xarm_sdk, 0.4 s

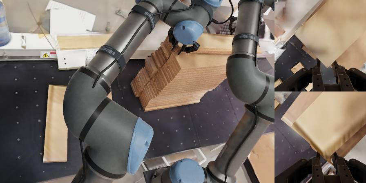R 537 -704 398, -8 8 -99, 72 70 0, 27. L 458 -348 394, 17 -19 -97, -71 -70 1, 27. Camera -100 216 1007, 47 -41 -78, -27 -91 32
right.set_servo_cartesian([536.7, -703.9, 398.4, 179.9, -6.2, 134.3])
right.set_gripper_position(262)
left.set_servo_cartesian([458.3, -347.9, 394.2, 179.3, -14.7, -45.4])
left.set_gripper_position(259)

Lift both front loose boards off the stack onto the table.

right.set_servo_cartesian([520.3, -693.8, 398.9, 179.6, -6.6, 135.4])
right.set_gripper_position(258)
left.set_servo_cartesian([431.0, -345.5, 399.4, 179.4, -15.4, -44.5])
left.set_gripper_position(258)
